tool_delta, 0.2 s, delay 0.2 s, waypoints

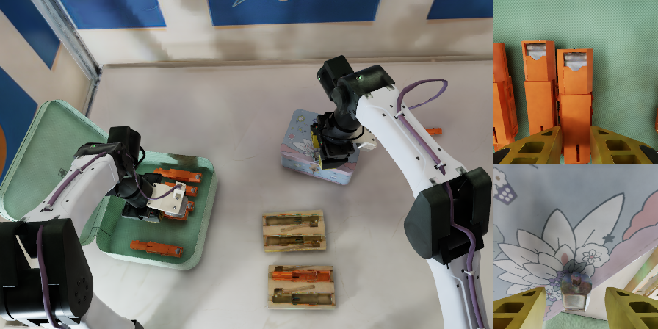R 92 763 410, -29 96 -1, 19 4 -98, 39. L -276 809 308, 18 98 -2, -19 2 -98, 18. Camera 856, -8 89 46, 100 10 0

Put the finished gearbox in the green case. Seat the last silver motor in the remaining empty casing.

R500499500500500499499 L503508502497502500487
